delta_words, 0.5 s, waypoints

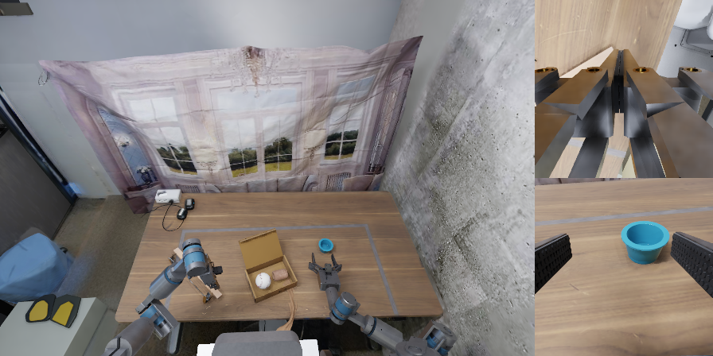R 283 1210 634, 4 42 90, 100 2 -5, 86. L -198 1135 449, 10 99 3, 31 0 -95, 0. Camera 1304, 1 72 69, 100 -1 0

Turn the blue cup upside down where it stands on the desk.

R right 44 down 45 away 24 tipaway 5 ccw 3 tipright 2 open 2 L right 0 tipaway 0 open 1
